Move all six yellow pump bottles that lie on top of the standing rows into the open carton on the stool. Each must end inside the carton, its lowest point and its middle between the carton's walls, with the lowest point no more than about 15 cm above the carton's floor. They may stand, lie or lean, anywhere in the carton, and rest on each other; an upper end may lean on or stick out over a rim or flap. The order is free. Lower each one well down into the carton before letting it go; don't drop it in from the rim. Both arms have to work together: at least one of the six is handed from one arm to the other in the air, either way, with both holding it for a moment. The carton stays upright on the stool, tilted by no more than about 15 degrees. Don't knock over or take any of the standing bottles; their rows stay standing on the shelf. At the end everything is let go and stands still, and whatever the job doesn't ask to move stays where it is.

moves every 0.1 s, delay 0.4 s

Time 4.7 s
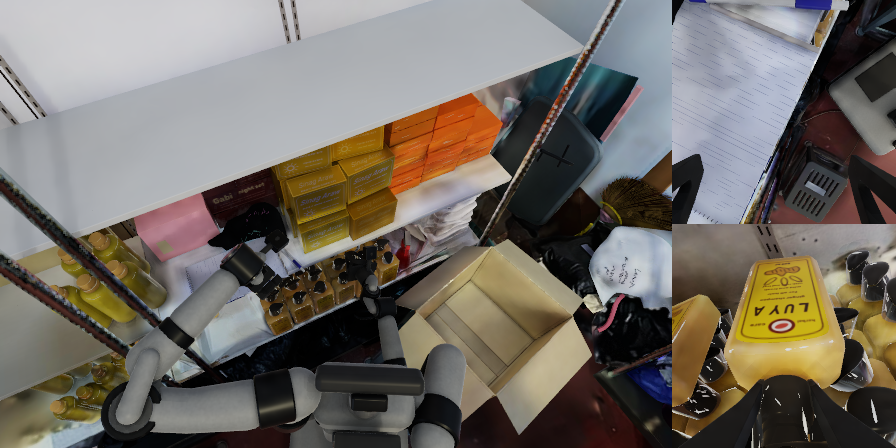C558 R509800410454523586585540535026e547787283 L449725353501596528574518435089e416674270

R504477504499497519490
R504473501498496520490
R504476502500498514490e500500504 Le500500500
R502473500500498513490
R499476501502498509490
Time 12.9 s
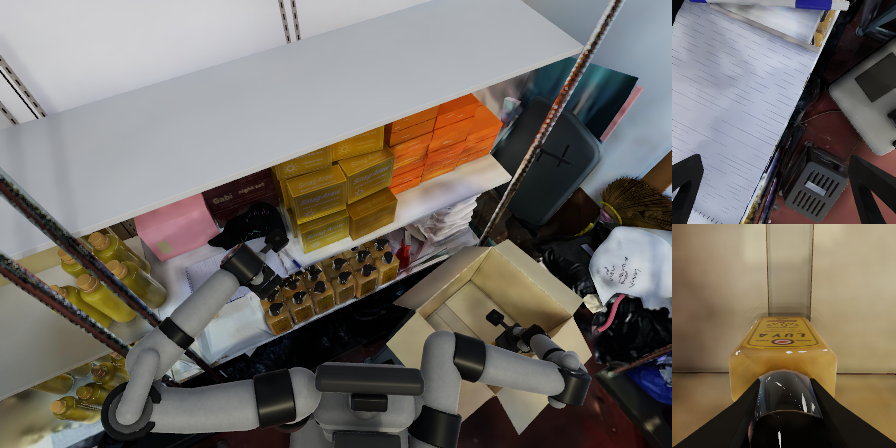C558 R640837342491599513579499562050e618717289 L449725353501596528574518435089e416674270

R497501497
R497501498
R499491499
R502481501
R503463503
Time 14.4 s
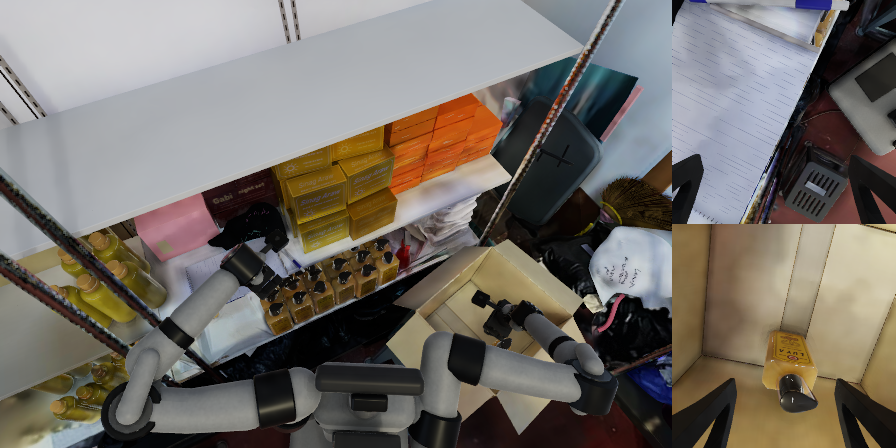C558 R617805351492599511558496581064e616696284 L449725353501596528574518435089e416674270

R437489526504485498500
R435492525505488500500
R434493526507490501500
R433494525508492503500e488526533
R431496522508493504500e484525534
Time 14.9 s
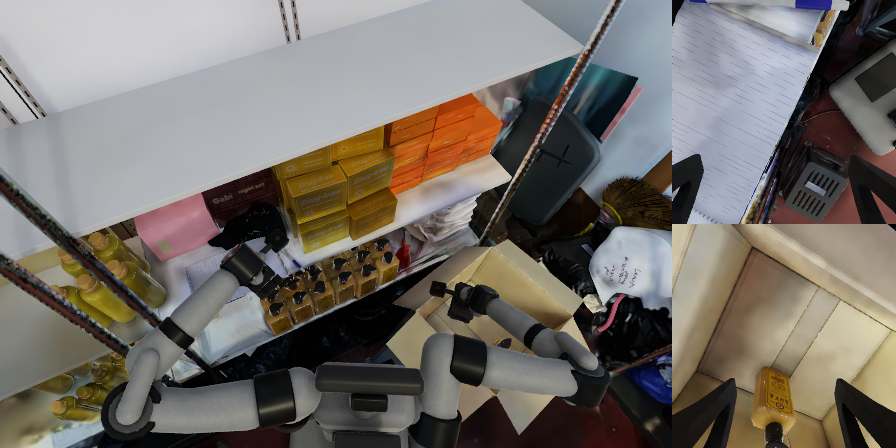C558 R590800360494599511535492593064e616701288 L449725353501596528574518435089e416674270

R434495523510497506500
R435495525513500507500
R433500519513503510500
R430503513512504513500
R430502509513506518500e475556510
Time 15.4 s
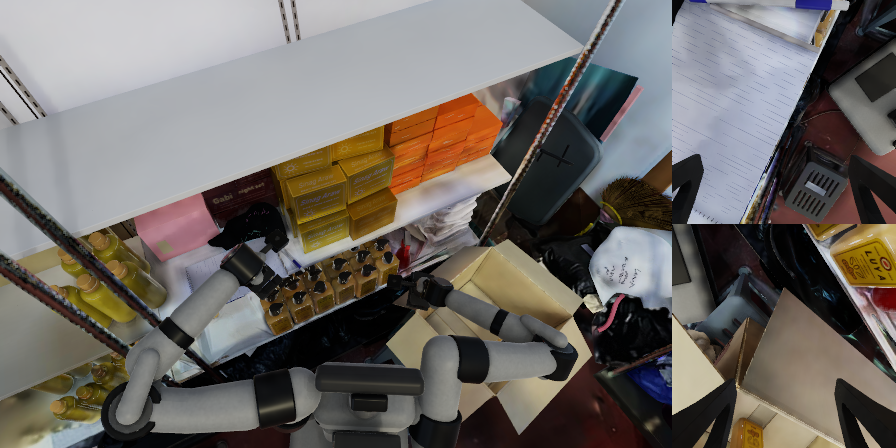C558 R554798373487597523521480596064e612719303 L449725353501596528574518435089e416674270

R430501508514509521500e472560501
R436500504512511524500
R438499502511511526500
R446499499510511527500
R450497498509511527500
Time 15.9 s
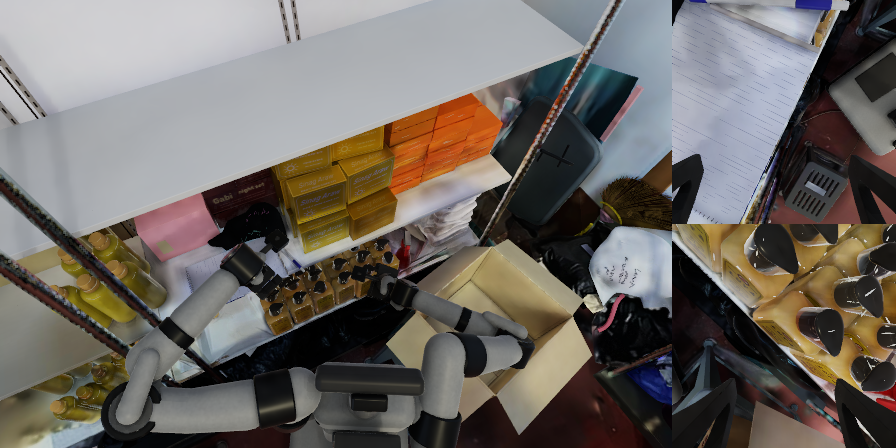C558 R523798382471582549536462585064e601743310 L449725353501596528574518435089e416674270

R456494499508511526500
R458493498508511527500e457546459
R460492498507510526500e453542456
R461495495504508525500
R467493497503506521500
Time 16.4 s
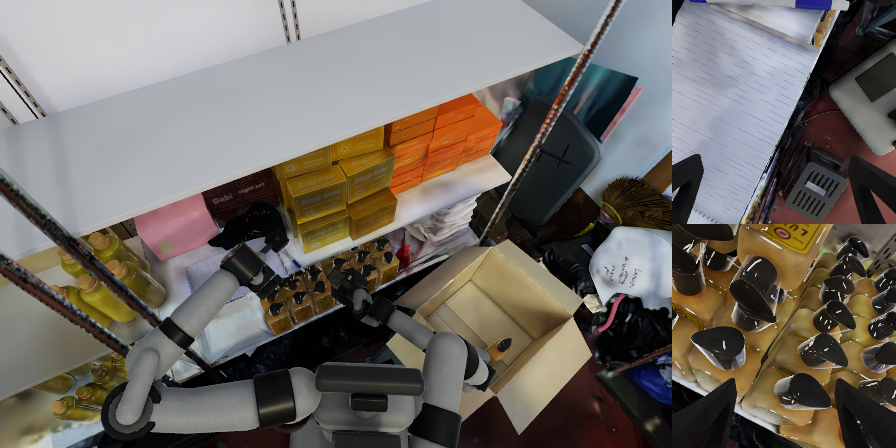C558 R495795383450552569566471569064e585769300 L449725353501596528574518435089e416674270

R474490500503507518500e460516473
R480491499502505514500e463513472
R485496498501504511500
R495499502501503505500
R501503503e493502494
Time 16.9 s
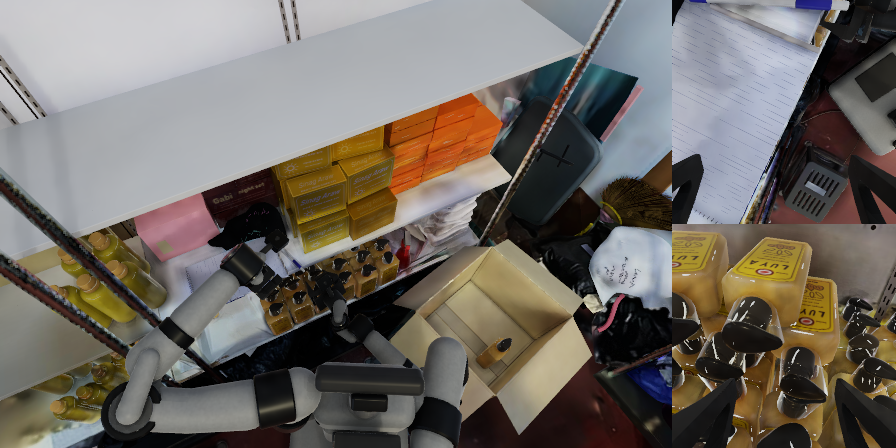C558 R477789383445522581582493557064e566783287 L449725353501596528574518435089e416674270

R503502503e496501495
R502502501
hold
R501501502
R501501502
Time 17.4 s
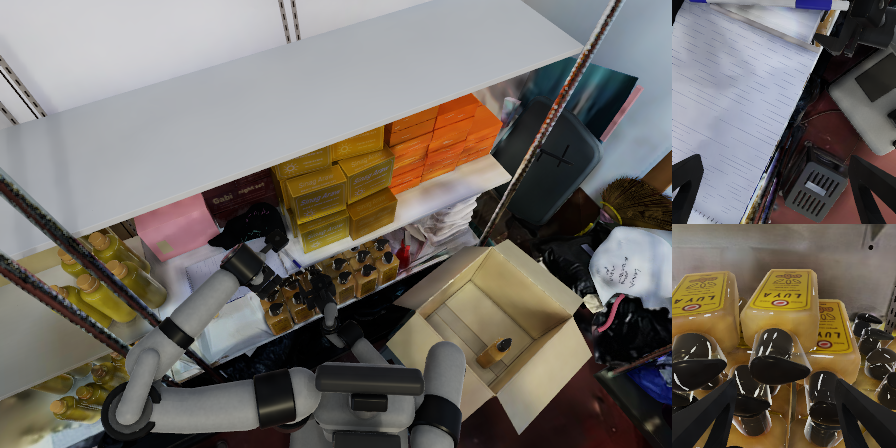C558 R473788382446516583584500554064e557786280 L449725353501596528574518435089e416674270

hold
hold
hold
hold
Re504499504 Le500500500
R492503506500503500500
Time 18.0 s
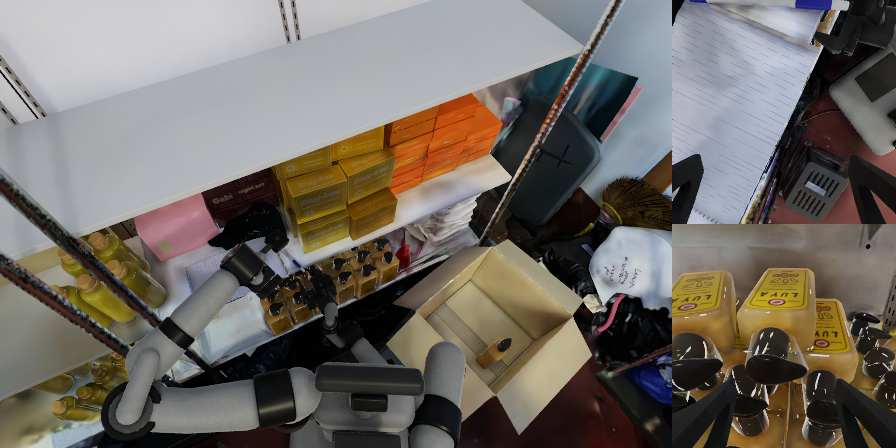C558 R474788383447516583584500554064e555786281 L449725353501596528574518435089e416674270

R492502506e495499512 Le500500500
R485500508500503501500
R483497519501503501500
R479503526
R485498526e476497515
R490495523e481497512
R493497511501500501478
R497499504500500500478
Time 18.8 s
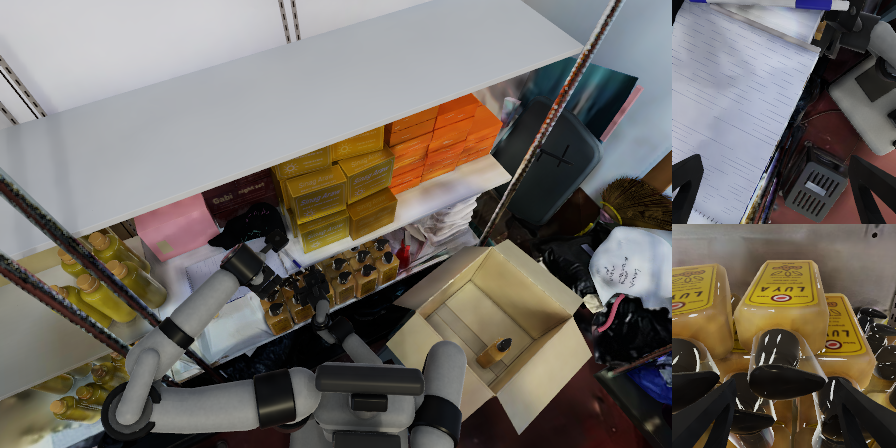C558 R467792389451517585587501550064e550785286 L449725353501596528574518435089e416674270

R501498503501500500464
R502500503500500500478
R502500503500500499470
R502500502500501499475
R502500502500501500475
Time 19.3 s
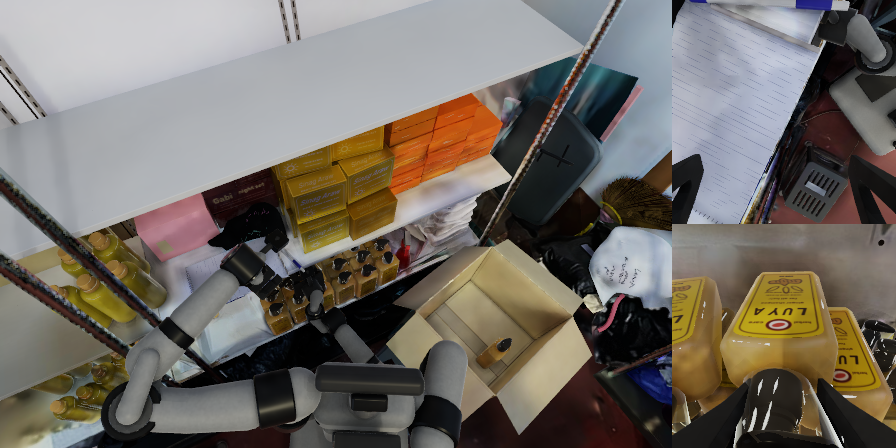C558 R464791395451516586587501550031e544784290 L449725353501596528574518435089e416674270

R501499502501500500476
R501500502
R503494503501499506490
R505488503501498513490
R503489501501498511490e506501499 Le500500500
R504488500496496517490
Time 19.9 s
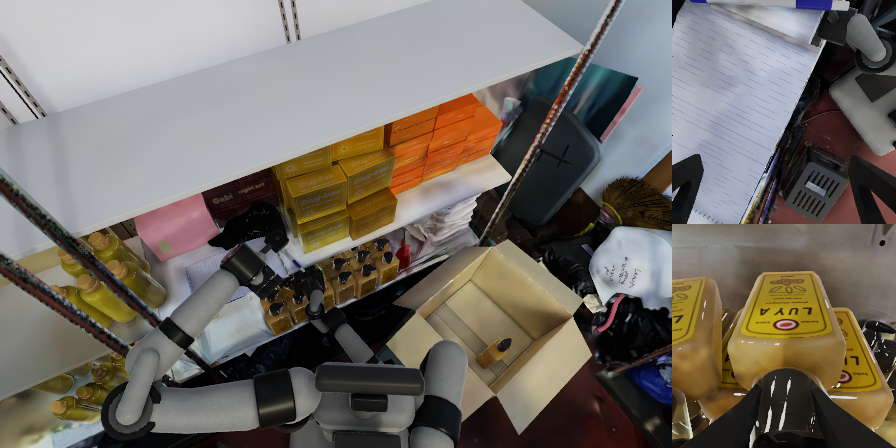C558 R464791395451516586587501550025e544784290 L449725353501596528574518435089e416674270

R502489500496496514490e504501498 Le500500500
R506486503494495518490
R508485502490492525490
R507486502494495518490e502502495 Le500500500
R505486501493494518490
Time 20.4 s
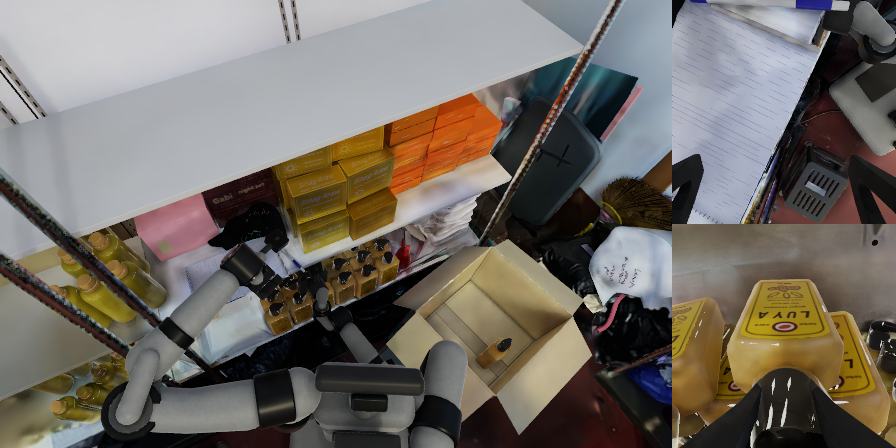C558 R467789397445509583583520553025e546785289 L449725353501596528574518435089e416674270

R505484500488490523490
R511481502486489527490
R510479500488492522490
R507476497491493519490
R502478496496495512490
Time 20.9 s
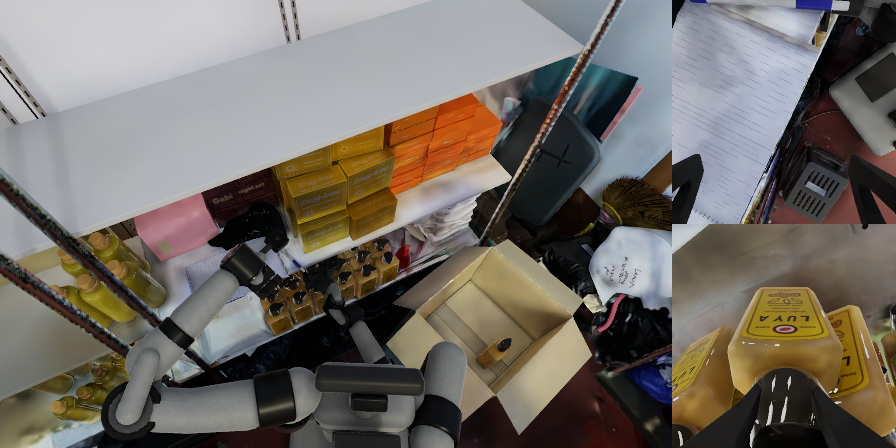C558 R471787398434502575563556554026e547786287 L449725353501596528574518435089e416674270

R499480498501498507490
R497482499503499504490
R497482499503499504490
R497483499503499504490
R497483499503499504490
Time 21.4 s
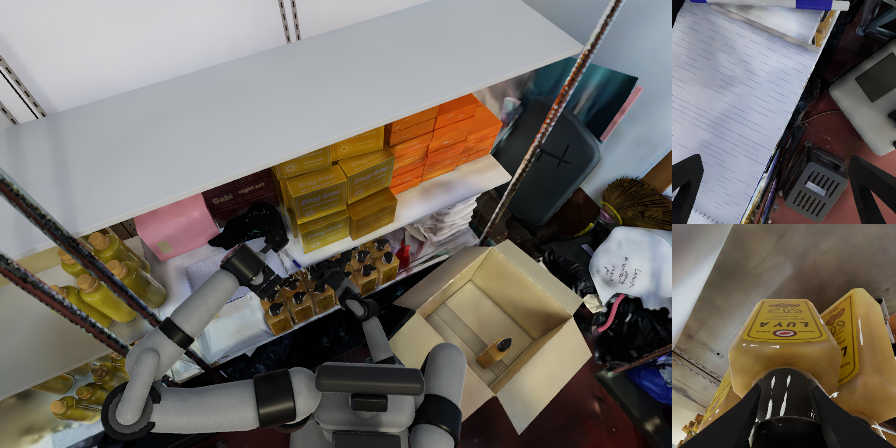C558 R476785398428498569545576548026e547786285 L449725353501596528574518435089e416674270

R497485499502499504490
R497490500502500503490
R498495500
hold
hold
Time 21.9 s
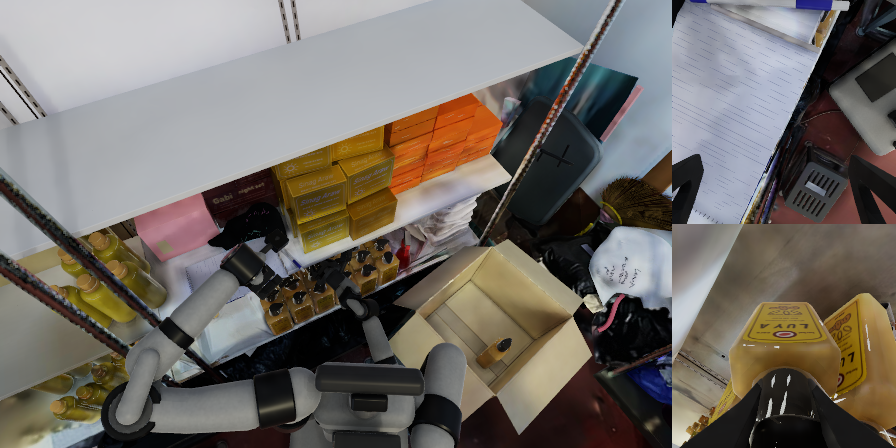C558 R475782398428495569542576549025e546786285 L449725353501596528574518435089e416674270

hold
hold
hold
hold
hold
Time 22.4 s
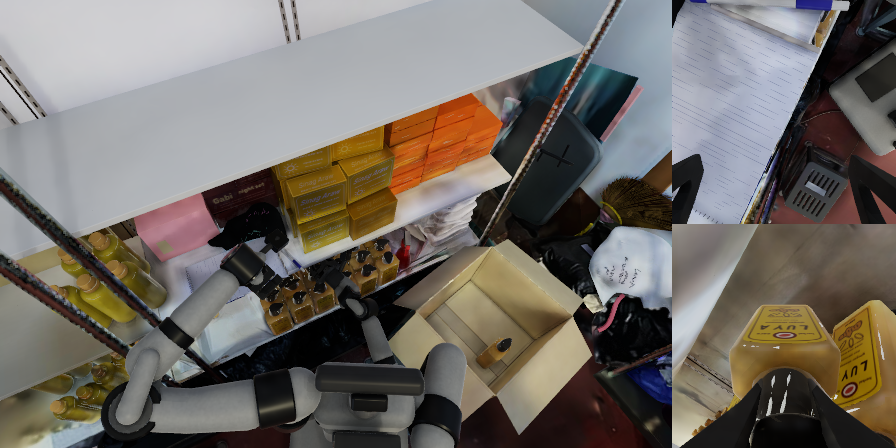C558 R475781398428493569541576551025e546786285 L449725353501596528574518435089e416674270

hold
hold
hold
R510499501499497501490
R520498502498495502490
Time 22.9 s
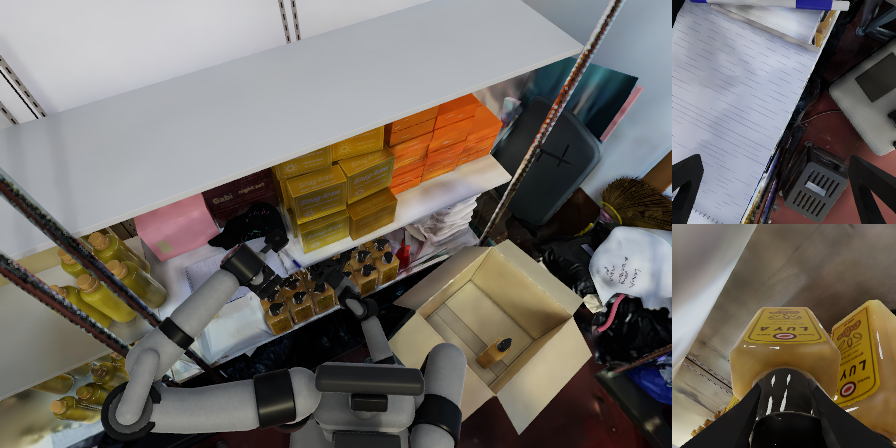C558 R475781398428493569541576550025e546786285 L449725353501596528574518435089e416674270

R540495503497492503490
R550490503497489504490
R559489502495485503490
R564492502493484502490
R569494503492485500490
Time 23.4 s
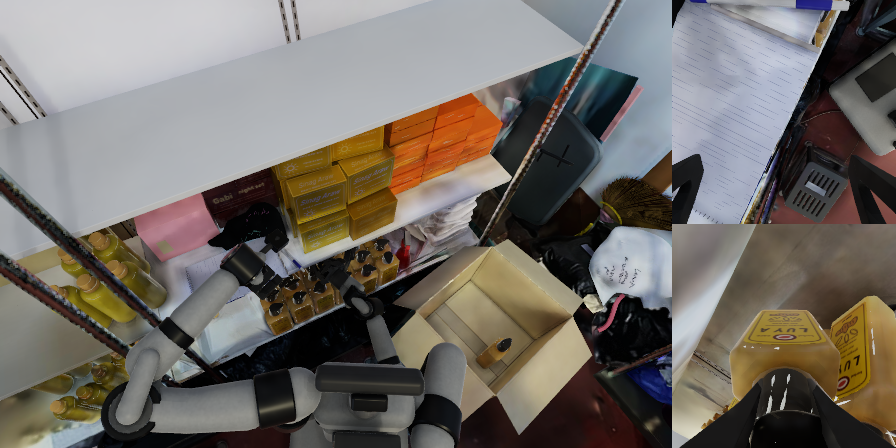C558 R482782398424493564535579550026e551786287 L449725353501596528574518435089e416674270

R567496503491485498490
R567498502489486495490
R570498501489487494490
R572496501489488492490
R574495501488489490490
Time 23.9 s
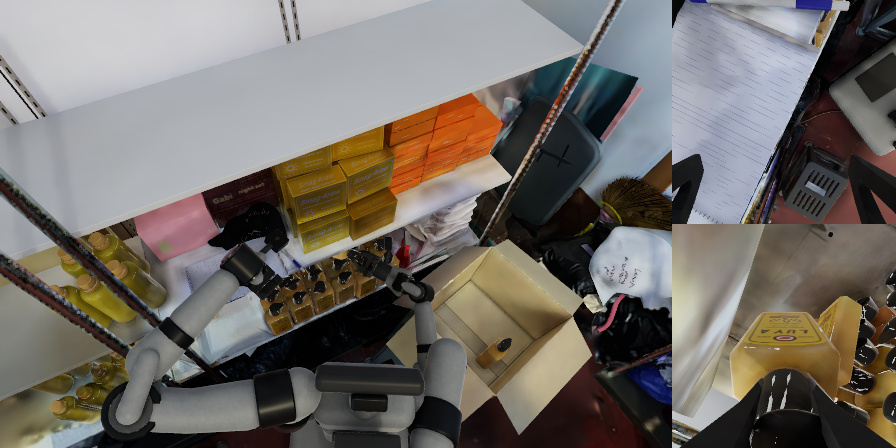C558 R514779398411496545519587546025e570781294 L449725353501596528574518435089e416674270

R576492500489491487490e560431524
R576490499490492485490e555420521
R577485497491494482490
R580477499493496479490
R576469494495497477490
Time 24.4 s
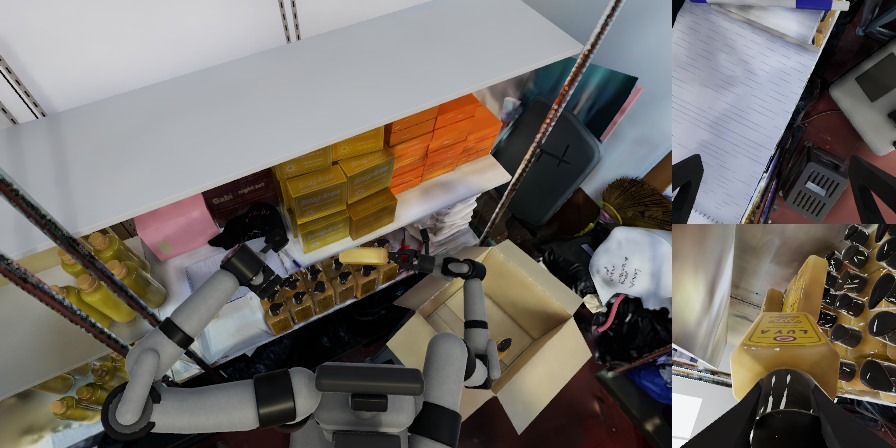C558 R546781396404515523522593531025e594760305 L449725353501596528574518435089e416674270

R573464491496498476490
R572464487498499475490e512431492
R573464485500500473490e509435485
R575466483504499473490
R575469482506499473490
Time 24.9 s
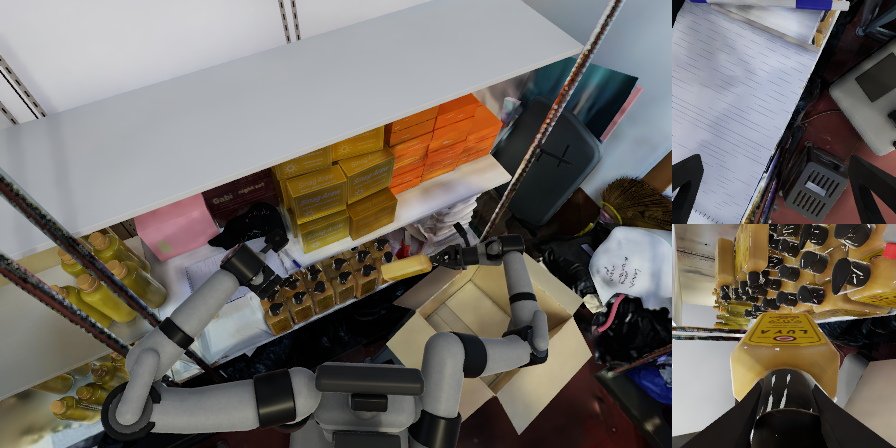C558 R576776390411546508546586523025e609729310 L449725353501596528574518435089e416674270

R573485478506496474490
R572499478506494475490
R573515480507494476490
R573525481508494477490
R565533482507495480490
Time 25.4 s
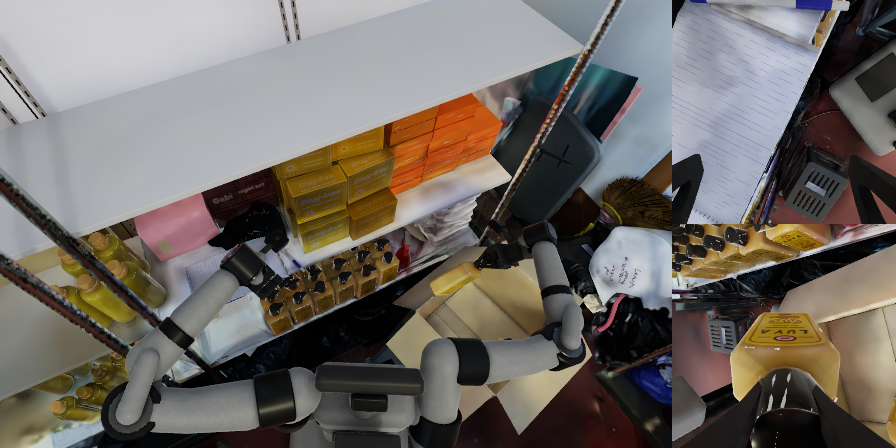C558 R610766378442581502578555530025e614705302 L449725353501596528574518435089e416674270

R557535482506495483490
R545528487505497487490
R539520490505499489490
R529506495504501492490
R520496498502503495490
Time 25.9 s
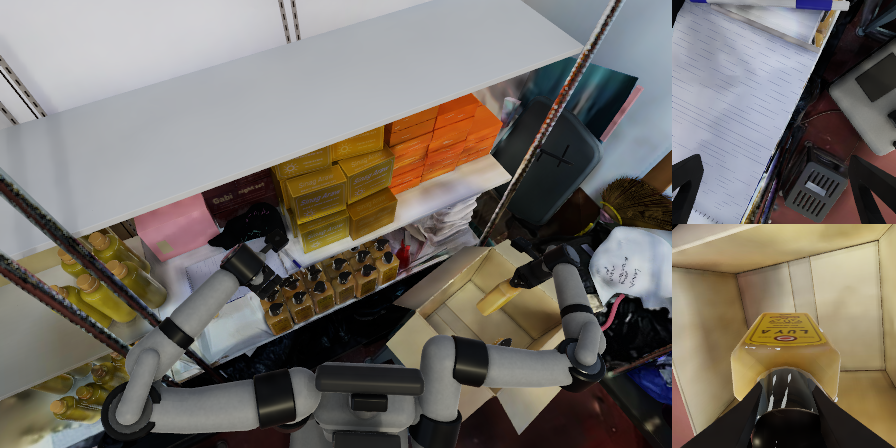C558 R637781369471596504584523550025e616701293 L449725353501596528574518435089e416674270

R515490501502503496490
R515490502502503496490
R515490502502503496490
R515490502502503496490
R519499499502502495490
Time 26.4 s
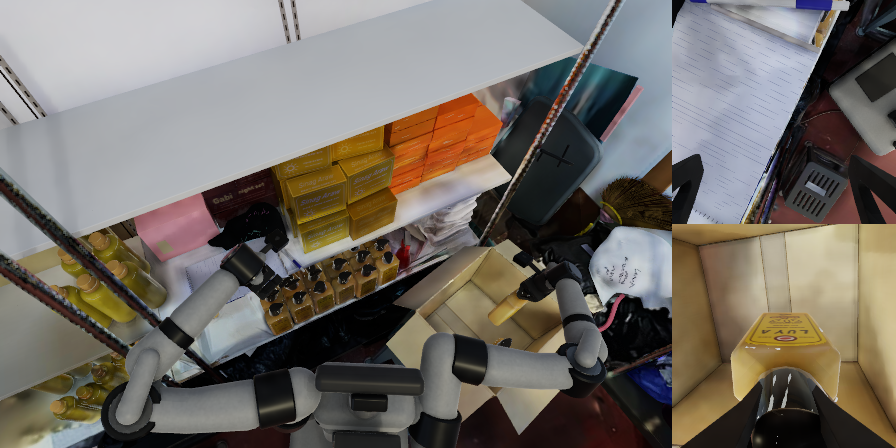C558 R643788366477597506583516554025e617702291 L449725353501596528574518435089e416674270

R521509497503499494490
R524529490502496493490
R527543484502494492490
R525555478500494493490
R520562475498494494490
R510563481498496497490
R503562487498498499490
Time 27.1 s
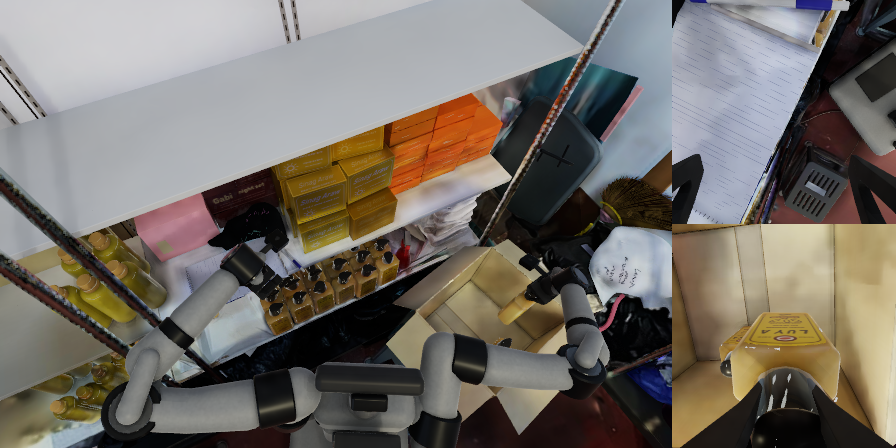C558 R653794365487598512582504557025e617706291 L449725353501596528574518435089e416674270

R499554496
R498548502
R499538503
R499533500
R497525498
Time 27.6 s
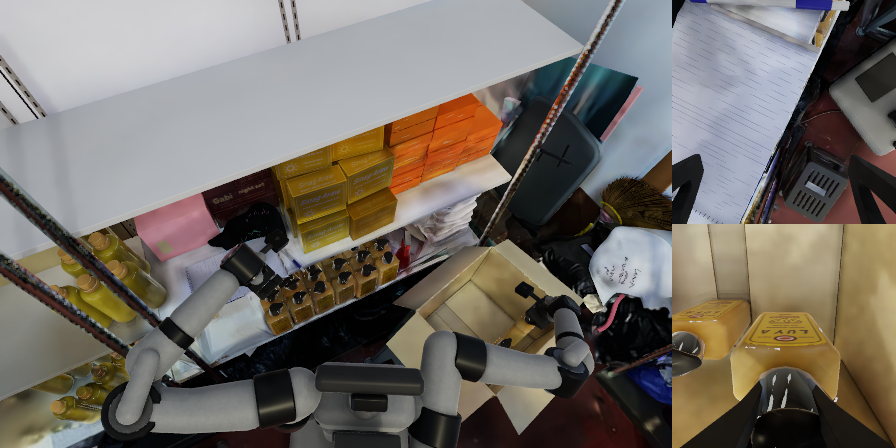C558 R659823356491599508578502562025e617720294 L449725353501596528574518435089e416674270

R497520497
R498510499
R500504499
R500502499
R500502499
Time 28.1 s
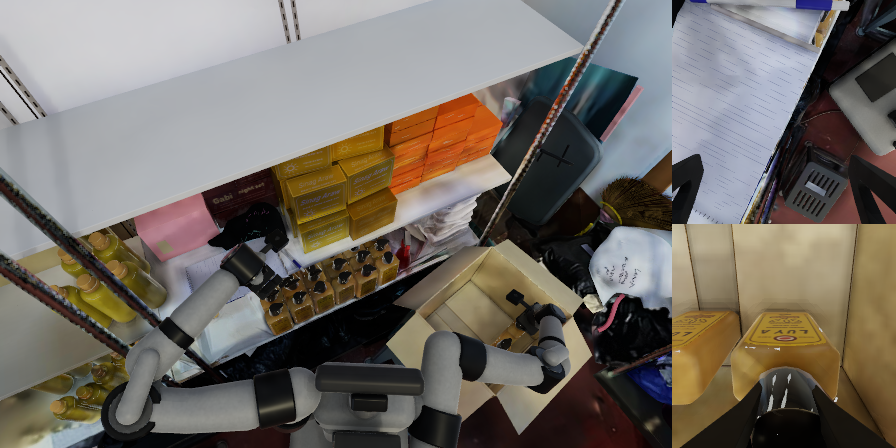C558 R658837357492599509578501562025e614733298 L449725353501596528574518435089e416674270

R500502499
R500502499
R500502498
R500502498
R500502498
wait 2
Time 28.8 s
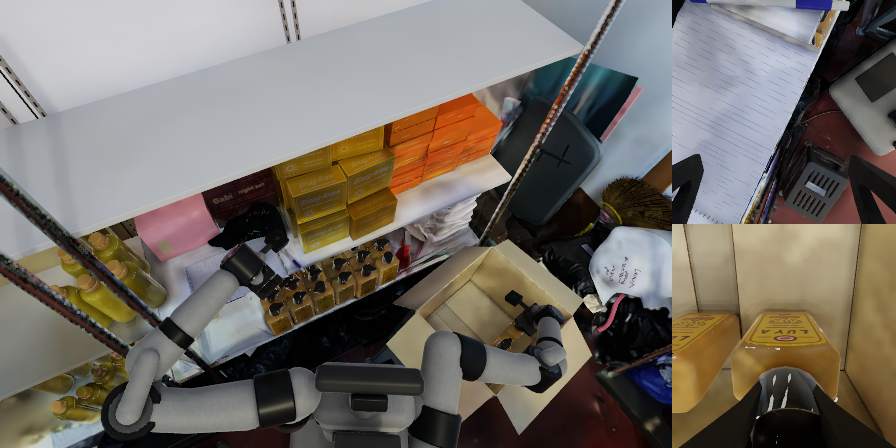C558 R659838357492599509578501562026e614734299 L449725353501596528574518435089e416674270

R500500499500500500540
R500500500500500500540
R499501500500500500535
R499501500500500500515
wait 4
R501490501
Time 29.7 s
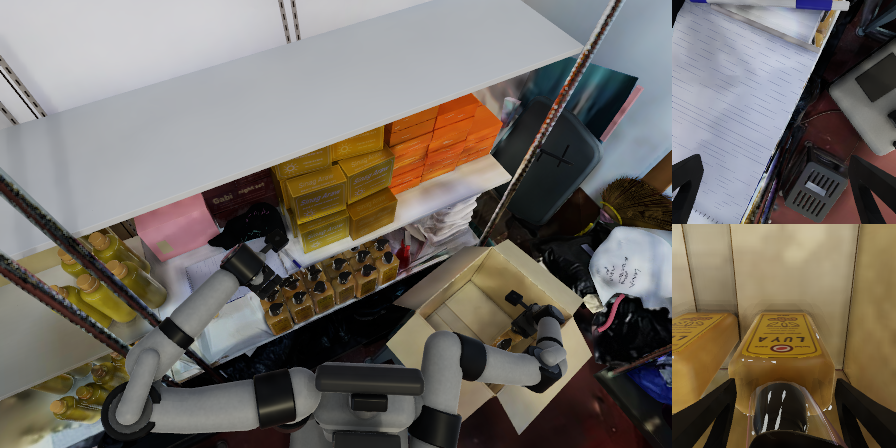C558 R659837357492599509578501562064e614733298 L449725353501596528574518435089e416674270

R502480501
R501462502
R502448504501500500500
R487441507503497502500
R472442507503496504500
R452455507504493507500
R444464508505492508500
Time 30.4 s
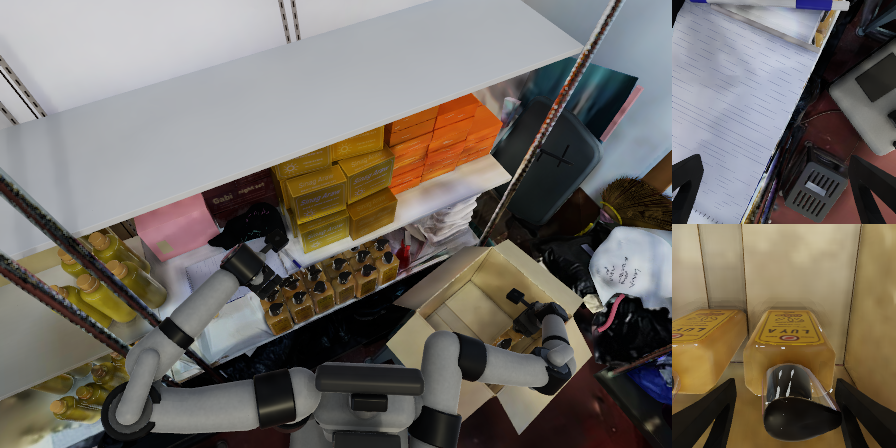C558 R657827358490599509577502564064e616724295 L449725353501596528574518435089e416674270

R438476506505491509500
R436481507505490509500
R433485508506489509500
R433487508506490509500
R431490507506490509500
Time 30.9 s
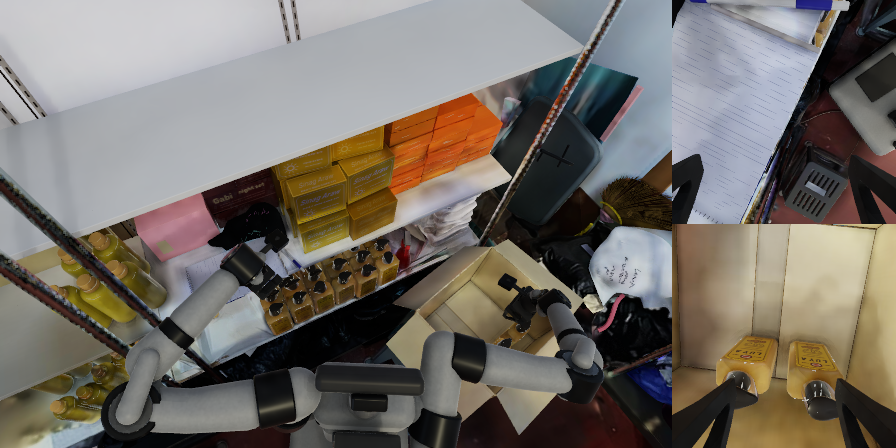C558 R634807362477596514569506572064e618705289 L449725353501596528574518435089e416674270

R430491506507490509500
R429493506508491509500
R428494505508491510500
R427495504508491510500
R427495504509492510500
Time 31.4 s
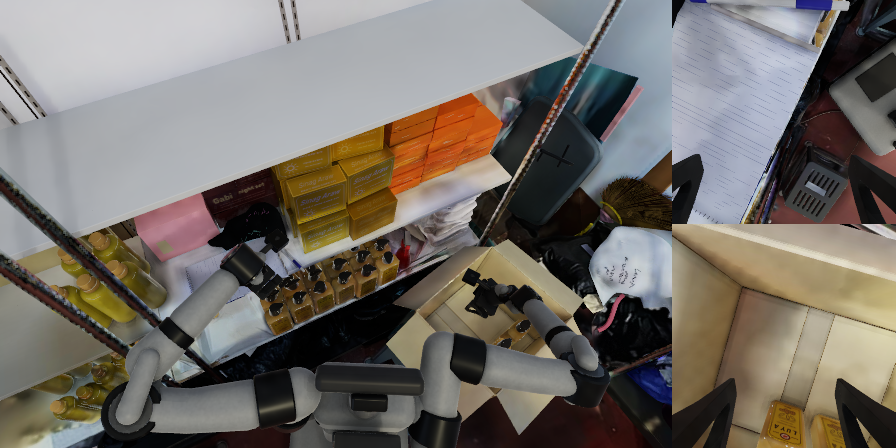C558 R601801366461590519554506584064e617702287 L449725353501596528574518435089e416674270

R427497503509493510500
R427498502509493510500
R426500499509494511500
R426499498509495511500
R426498498509497512500
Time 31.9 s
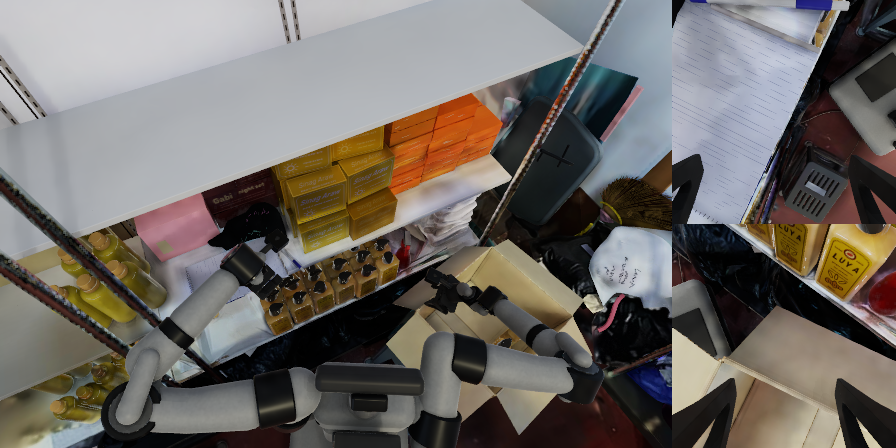C558 R566798371446579527542498591064e617708290 L449725353501596528574518435089e416674270

R426497498509498512500
R426497497509500513500
R425496496508501513500
R426496495506503514500e474548517
R426494496505504515500e468550516
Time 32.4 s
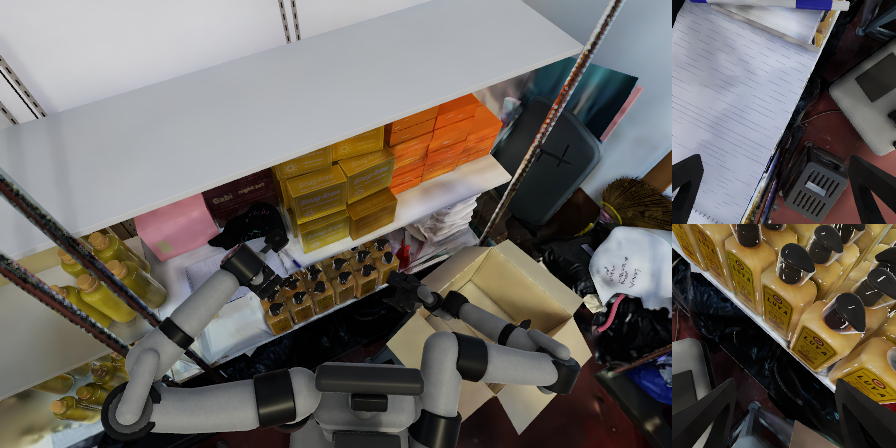C558 R532797374431562537537487592064e614724297 L449725353501596528574518435089e416674270

R429493499504506515500
R428489499504507516500
R430490495501508516500
R435492496499508515500
R444491497499508513500e447549485
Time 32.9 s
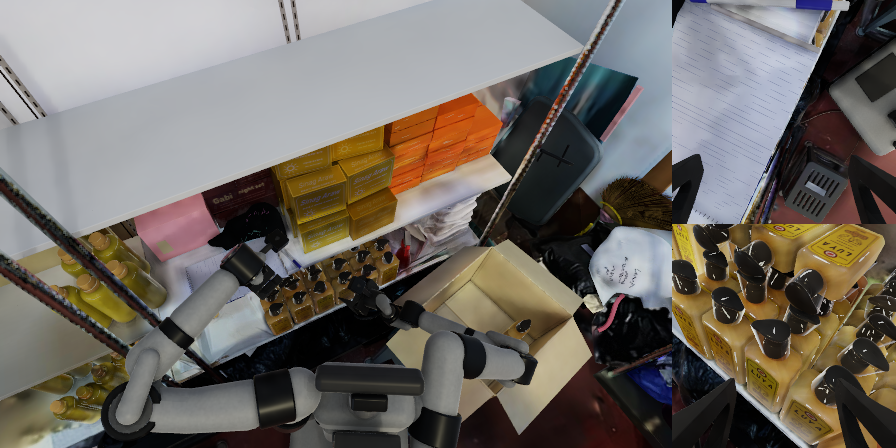C558 R497794375422539549547485587064e601748304 L449725353501596528574518435089e416674270

R452492496499507512500e449544478
R465495496498507509500
R474496499498506507500
R485495501499503504500e480512489
R493499498e490508490
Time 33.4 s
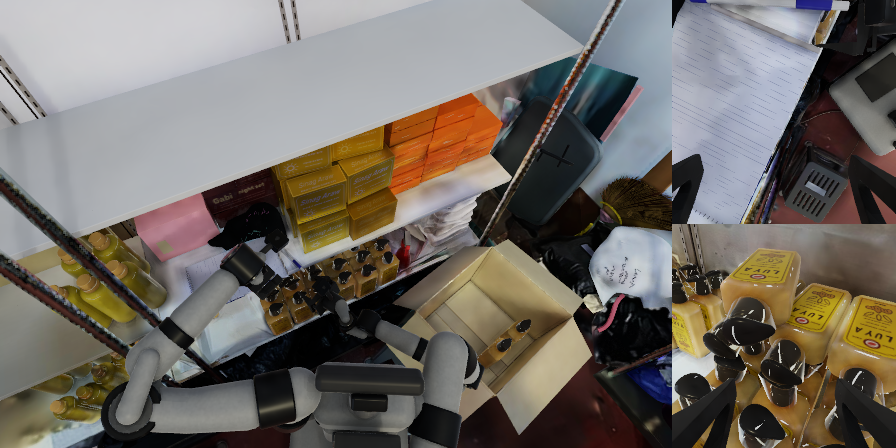C558 R468789375423518561561496579064e580770303 L449725353501596528574518435089e416674270

hold
hold
hold
R494503502500502499500
R487507503500505499500
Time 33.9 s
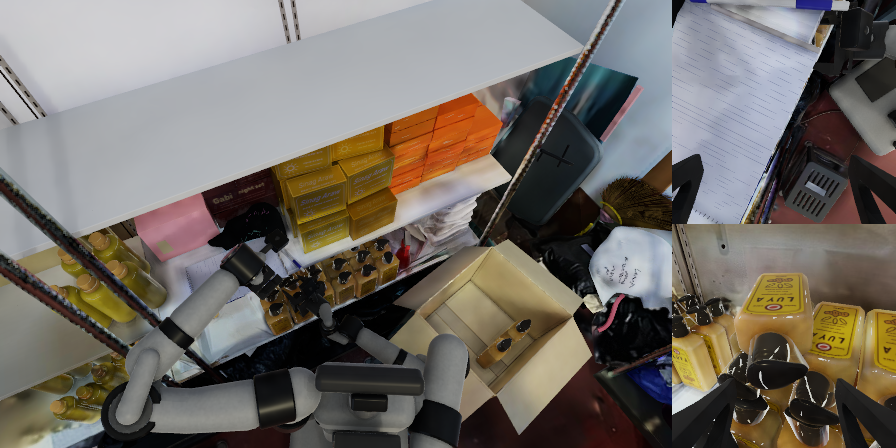C558 R461787375425514565566502575064e568778298 L449725353501596528574518435089e416674270

R481509508500505500500e467513487
R477509510499503500500e463512486
R478507514
R479504514
R485501514e475502498
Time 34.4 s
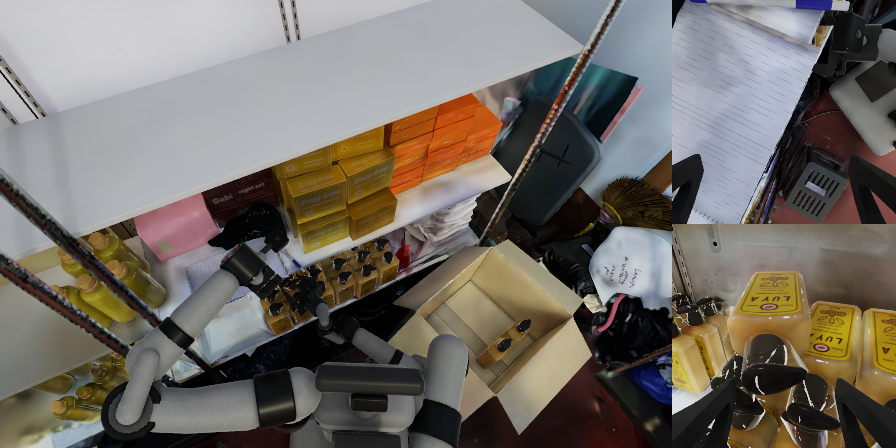C558 R457789377429514569569499572064e563779298 L449725353501596528574518435089e416674270

R488500510e478503493
R491501502500500501477
R493503496499500500477
R495502495500500500464
R495501494500500500479e491503488
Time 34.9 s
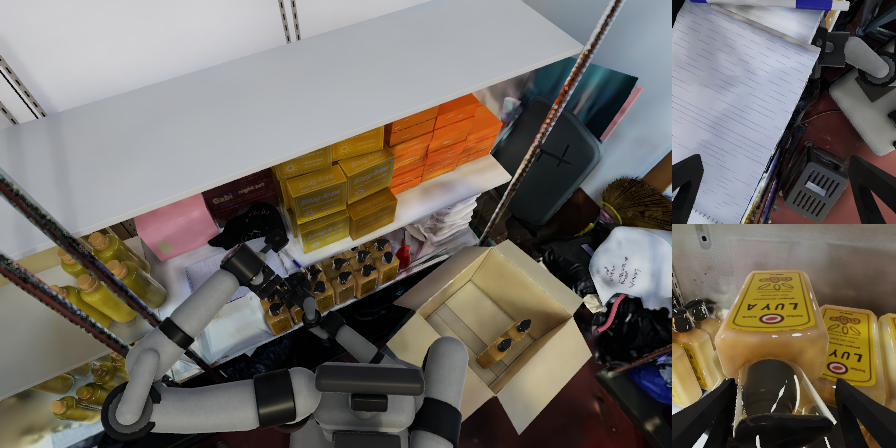C558 R450791384430515570571500571064e550782296 L449725353501596528574518435089e416674270

R496502496500500500471e492503489
R497502497499499501475
R498502498499499500475
R499501498499499500476
R499501498
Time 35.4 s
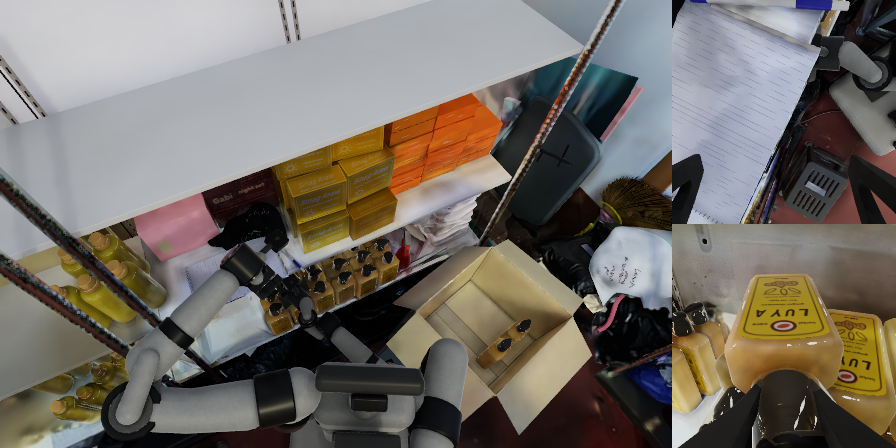C558 R448791383431514570571499570026e546783293 L449725353501596528574518435089e416674270

R499495499498499507490
R500489500497498513490
R501492500498499510490e501502496 Le500500500
R503490502492497514490
R503490503493498512490e503501500 Le500500500
R505487505490498516490
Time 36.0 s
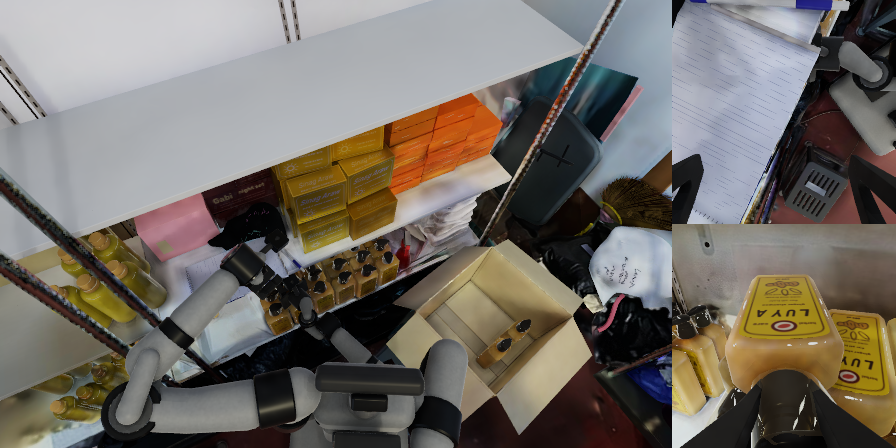C558 R448791383428511569570507571025e546784292 L449725353501596528574518435089e416674270

R506486505485496521490
R506488505490497516490e501501498 Le500500500
R505487505489497515490
R506485505484495519490
R506485505489496514490e501500501 Le500500500
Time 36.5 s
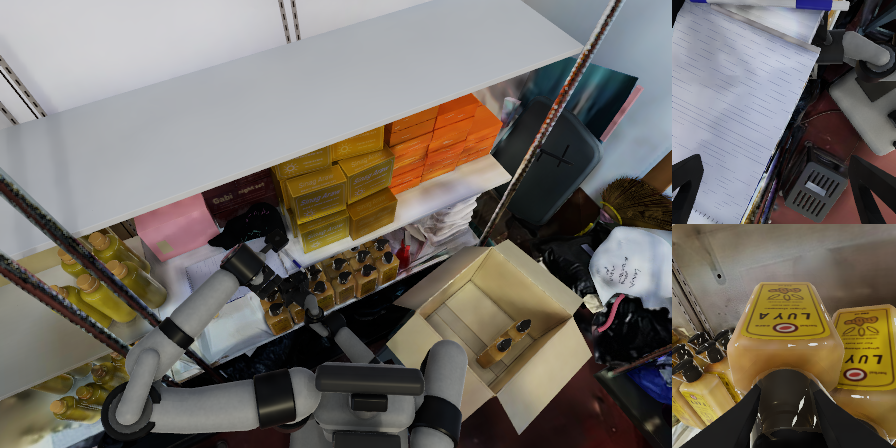C558 R449789384422505563560536571026e546784290 L449725353501596528574518435089e416674270

R505484505489496515490
R506481502488495516490
R510476503489496515490
R505478502495498510490
R500481501500499506490
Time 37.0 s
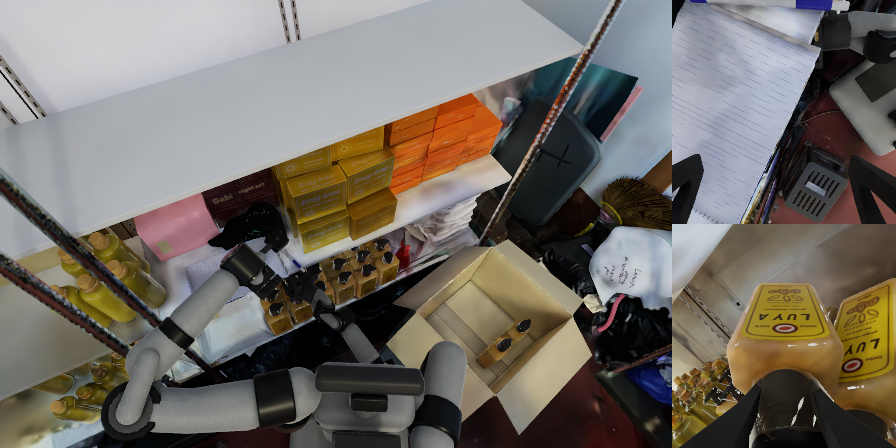C558 R452788385418500558545562564026e545785288 L449725353501596528574518435089e416674270

R499483502502500504490
R500483503502501503490
R500483503502501504490
R500483503503501503490
R499486502502500503490
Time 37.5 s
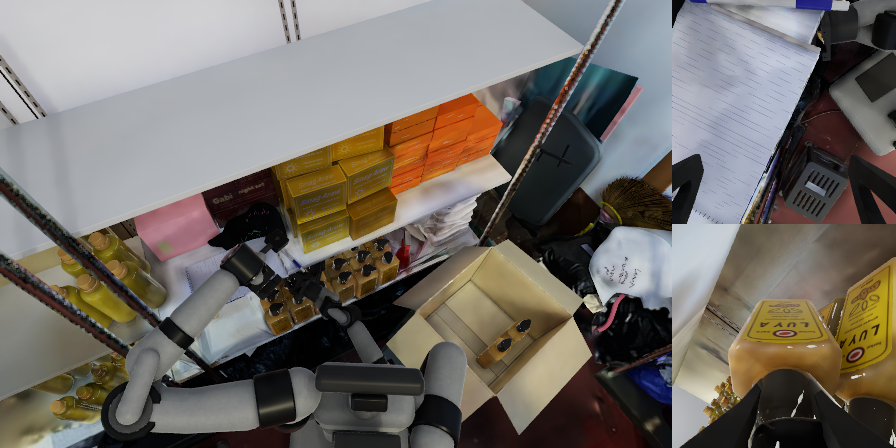C558 R454786384416497554533576556025e545786287 L449725353501596528574518435089e416674270

R499490502
R499493501
R499495501
R499497500
R500498500
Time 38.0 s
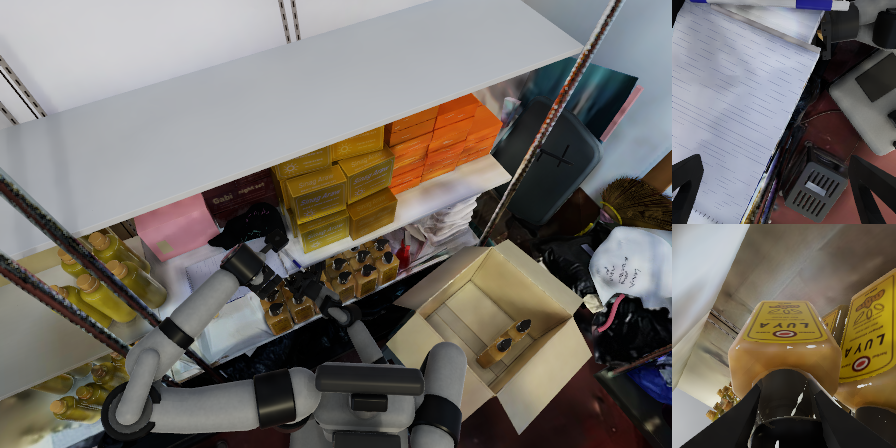C558 R454783385416495554532576556025e545786287 L449725353501596528574518435089e416674270

hold
hold
hold
hold
R511499501499498500490
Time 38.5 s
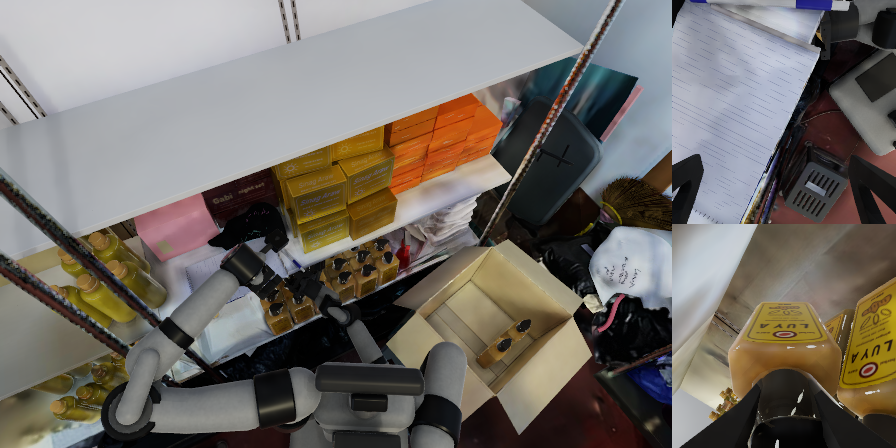C558 R454782385416494554531576557025e546786287 L449725353501596528574518435089e416674270

R521499501499496501490
R539498502498492500490
R550499500496489500490
R561499499494487499490
R565501498493486499490
R569504499492486497490
R569505499491486496490
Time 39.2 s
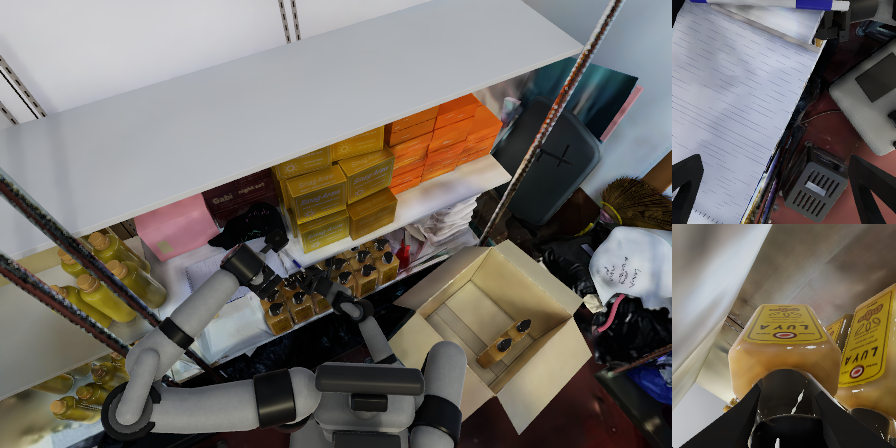C558 R467779385411492546523579558026e554785288 L449725353501596528574518435089e416674270

R569505500490487494490
R570505501489488492490
R573508502489489489490
R574507502489490488490
R575503503489491486490
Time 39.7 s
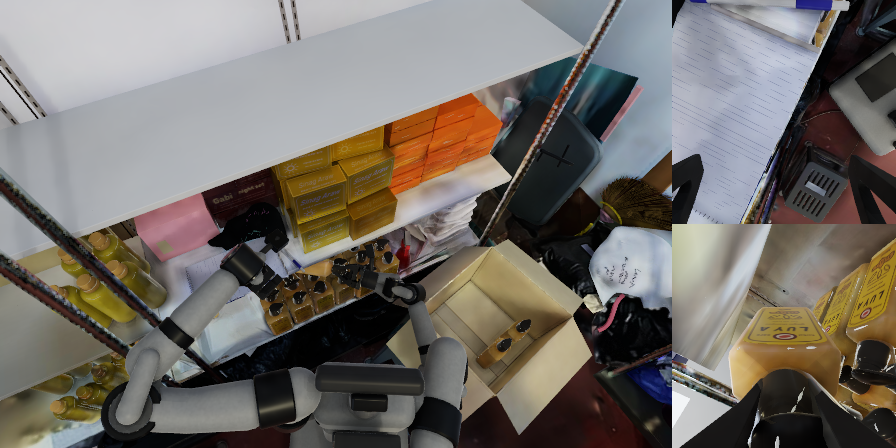C558 R501778383403498524511586550025e576779294 L449725353501596528574518435089e416674270

R577500503490493485490e553433520
R579497504491494481490e549424517
R580494503492495479490
R581486504495497477490
R579479501496498476490
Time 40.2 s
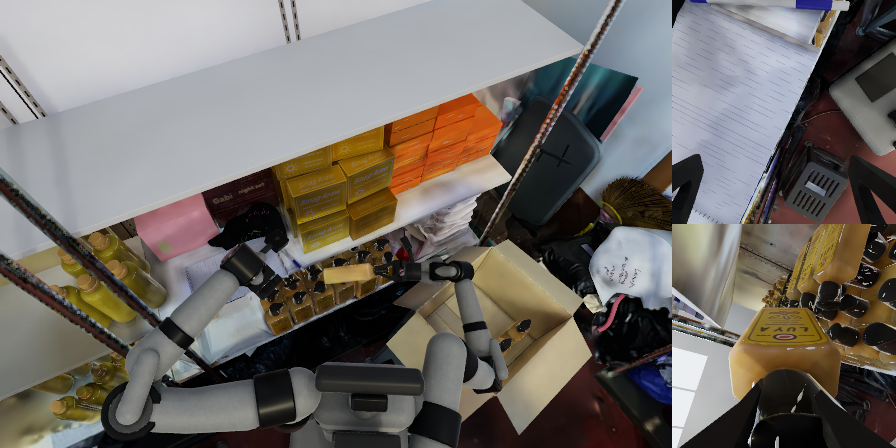C558 R534779382402518504518591538025e598758303 L449725353501596528574518435089e416674270

R578475498497500474490e514426498
R578471497499501472490e509429493
R580470494503502471490
R580470494506503471490
R581482489507501472490
